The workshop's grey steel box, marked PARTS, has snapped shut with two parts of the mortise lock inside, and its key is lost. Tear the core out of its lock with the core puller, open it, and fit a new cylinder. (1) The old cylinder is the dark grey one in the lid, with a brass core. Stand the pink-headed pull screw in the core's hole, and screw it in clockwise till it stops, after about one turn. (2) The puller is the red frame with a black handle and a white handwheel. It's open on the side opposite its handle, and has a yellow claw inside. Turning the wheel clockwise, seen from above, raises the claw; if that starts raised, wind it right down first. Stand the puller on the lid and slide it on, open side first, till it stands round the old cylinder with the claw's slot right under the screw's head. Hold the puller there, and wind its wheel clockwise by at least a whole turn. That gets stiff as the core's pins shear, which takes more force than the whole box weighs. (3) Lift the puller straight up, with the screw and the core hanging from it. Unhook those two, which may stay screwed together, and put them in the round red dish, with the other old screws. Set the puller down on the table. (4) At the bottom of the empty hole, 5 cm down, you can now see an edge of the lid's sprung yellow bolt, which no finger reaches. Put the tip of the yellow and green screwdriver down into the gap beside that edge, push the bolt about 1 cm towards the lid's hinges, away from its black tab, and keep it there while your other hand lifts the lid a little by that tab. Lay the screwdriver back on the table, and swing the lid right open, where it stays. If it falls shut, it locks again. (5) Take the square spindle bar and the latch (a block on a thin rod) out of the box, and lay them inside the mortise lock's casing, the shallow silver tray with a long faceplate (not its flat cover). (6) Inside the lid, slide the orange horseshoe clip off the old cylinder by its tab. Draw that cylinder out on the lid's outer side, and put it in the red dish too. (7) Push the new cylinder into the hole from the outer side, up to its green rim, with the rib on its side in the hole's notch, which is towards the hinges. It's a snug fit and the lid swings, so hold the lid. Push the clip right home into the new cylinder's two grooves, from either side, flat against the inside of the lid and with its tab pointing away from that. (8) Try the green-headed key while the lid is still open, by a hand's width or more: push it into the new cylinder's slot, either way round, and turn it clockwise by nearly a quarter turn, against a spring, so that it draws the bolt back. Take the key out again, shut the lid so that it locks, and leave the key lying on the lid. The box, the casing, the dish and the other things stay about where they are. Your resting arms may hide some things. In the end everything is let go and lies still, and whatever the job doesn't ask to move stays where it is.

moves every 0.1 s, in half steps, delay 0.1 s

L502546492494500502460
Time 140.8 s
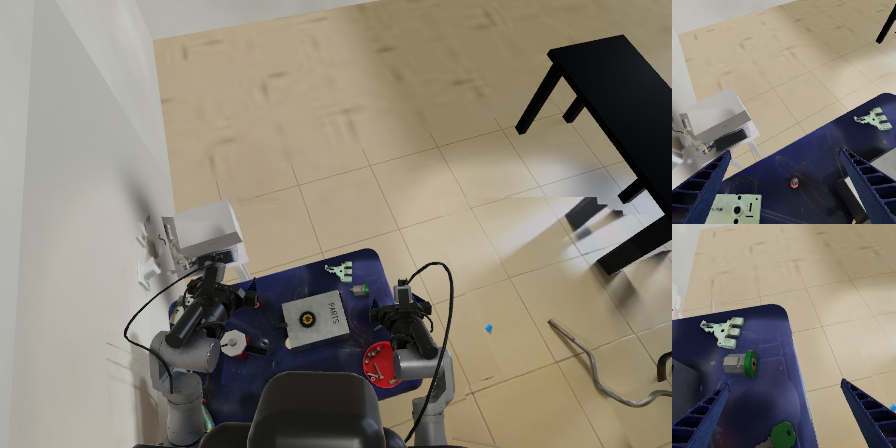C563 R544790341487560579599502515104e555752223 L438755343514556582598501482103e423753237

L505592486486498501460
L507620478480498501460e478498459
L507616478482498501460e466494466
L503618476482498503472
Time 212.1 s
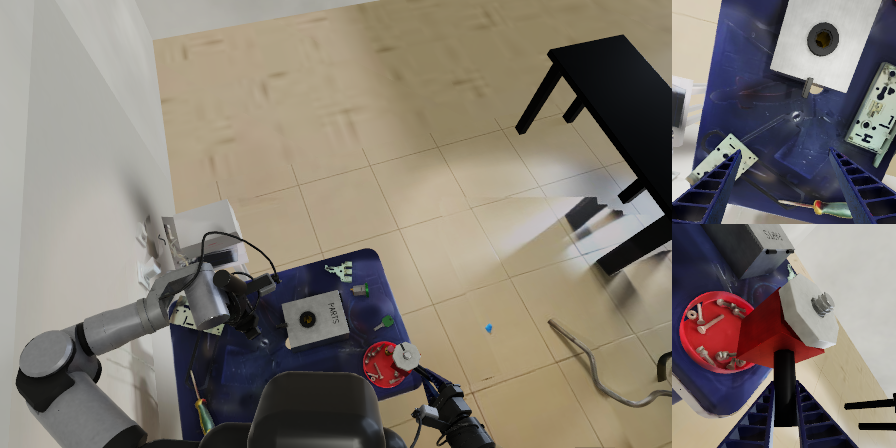C563 R561790289456544578538430560020e613697230 L449769319520597515556501417083e383691277

R440432495502482502490
R430464500504480504490
R426492506504478504490
R438502507504482504490
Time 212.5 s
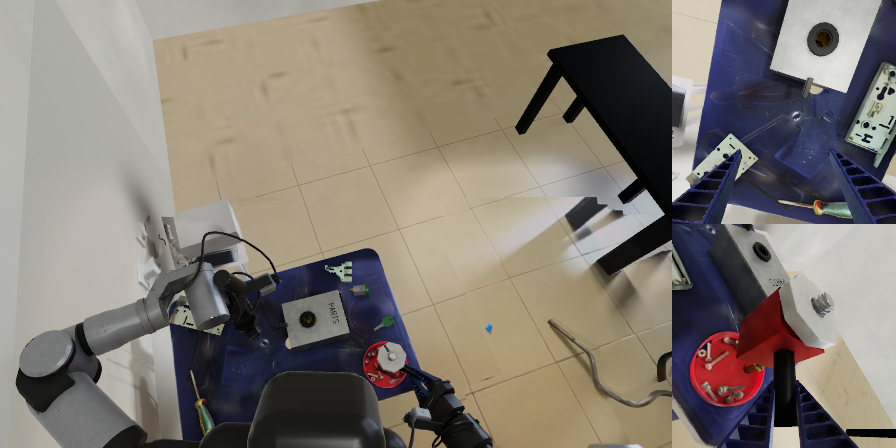C563 R549780288446543572531430564020e614689232 L449769319520597515556501417083e383691277

R444510507506482502490
R438524505504480502490
R438526507504480502490
R450538497502480500490
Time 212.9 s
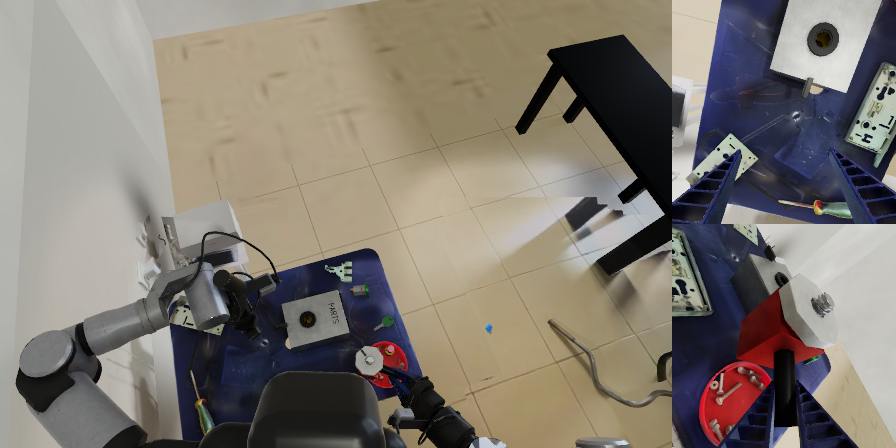C563 R536783288435540565523429567020e613696234 L449769319520597515556501417083e383691277

R461554488500480498490
R471556483498482496490
R479556483496484496490
R485556483496484496490
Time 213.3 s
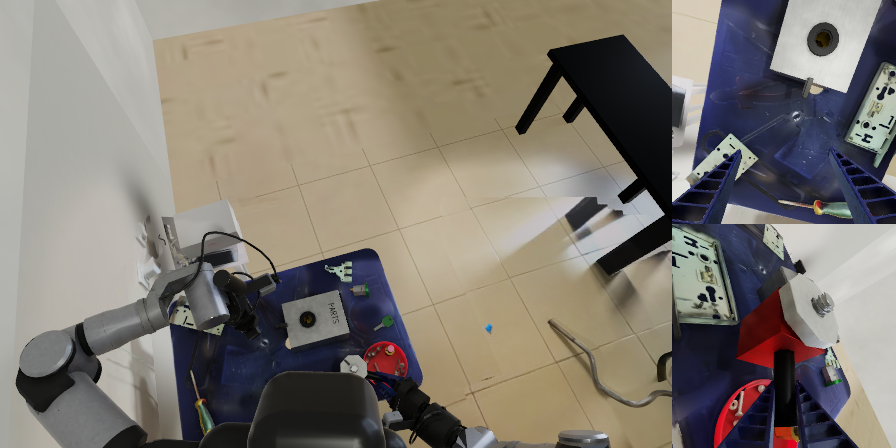C563 R528793286427541555513429570020e611705236 L449769319520597515556501417083e383691277

R487550483496486496490
R494530492498494498490
R496524496
R496526498500498500490
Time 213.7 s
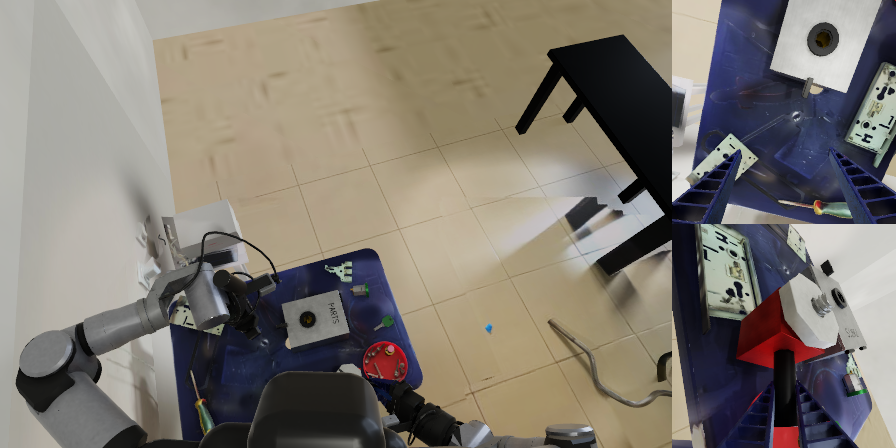C563 R526801283425544549507431572020e608710239 L449769319520597515556501417083e383691277

R496526496
R500520500
R498516500
R498514500
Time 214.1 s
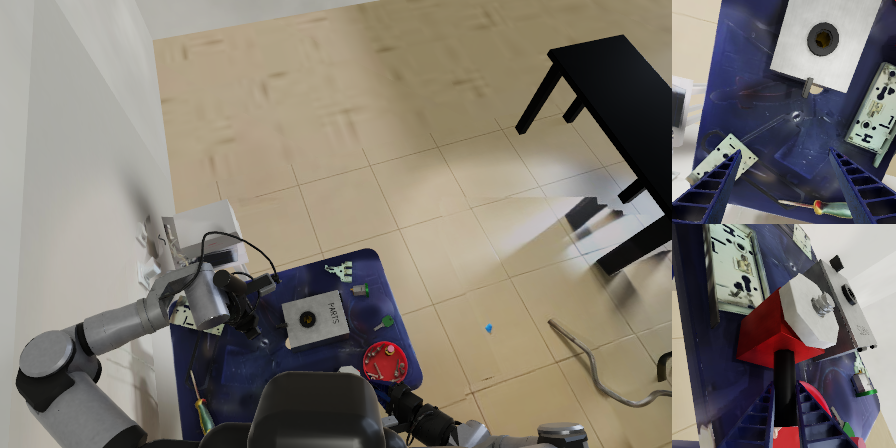C563 R526806283424544548506431572020e607714239 L449769319520597515556501417083e383691277

R498510502
R500510502
R498512502
R498512500
